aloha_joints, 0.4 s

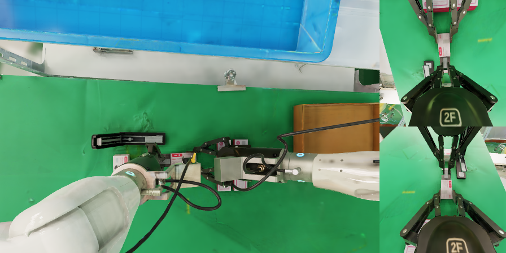R joints 83 -61 -76 21 -46 -77 -33, 372 -73 17, -1 76 -65, 100 1 1, 36. L joints -107 79 92 -76 100 73 -64, 370 7 32, 0 -18 -98, -100 2 0, 11. Camera 467 -11 679, -1 -9 -100, -2 -100 9
[-1.863, 1.386, 1.608, -1.318, 1.740, 1.280, -1.114, 0.12, 1.454, -1.064, -1.320, 0.363, -0.797, -1.342, -0.577, 0.37]

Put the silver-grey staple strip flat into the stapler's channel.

[-1.892, 1.367, 1.599, -1.361, 1.730, 1.301, -1.137, 0.05, 1.454, -1.064, -1.320, 0.363, -0.797, -1.342, -0.577, 0.35]
